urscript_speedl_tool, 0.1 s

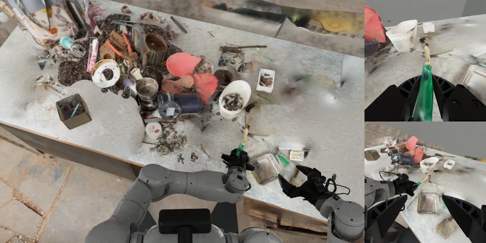R 413 985 253, -35 58 74, 91 2 41, 80. L 273 1175 410, 26 57 78, 93 8 -37, 28. Camera 1219, 0 90 43, 100 -1 0

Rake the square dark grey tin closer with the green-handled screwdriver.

speedl(in_tool([0.000, 0.000, 0.000, 0.00, 0.00, 0.00]), a=5) # right
rq_move(0) # right
speedl(in_tool([-0.069, 0.002, 0.041, 0.04, 0.36, 0.00]), a=5) # left
rq_move(255) # left
